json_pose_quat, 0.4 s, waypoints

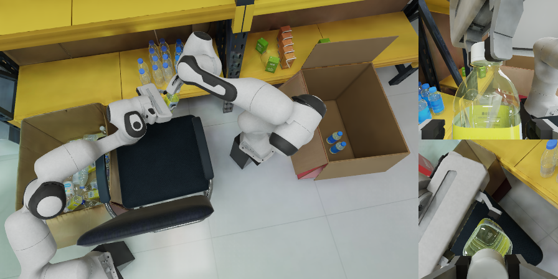R 327 -287 788, 7 51 -86, 40 -80 -44, 30. L 332 -239 735, -13 -90 -42, -99 15 -1, 76. Camera -223 -28 1734, 26 -22 -94, -63 -77 0
{"right": {"position": [0.327, -0.287, 0.788], "rotation": [0.250, -0.945, -0.190, -0.088], "gripper": 0.030}, "left": {"position": [0.332, -0.239, 0.735], "rotation": [0.408, 0.547, -0.639, 0.355], "gripper": 0.076}}

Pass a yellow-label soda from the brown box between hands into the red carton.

{"right": {"position": [0.286, -0.440, 0.768], "rotation": [0.169, -0.978, -0.102, -0.074], "gripper": 0.000}, "left": {"position": [0.377, -0.120, 0.759], "rotation": [0.377, 0.610, -0.612, 0.334], "gripper": 0.074}}
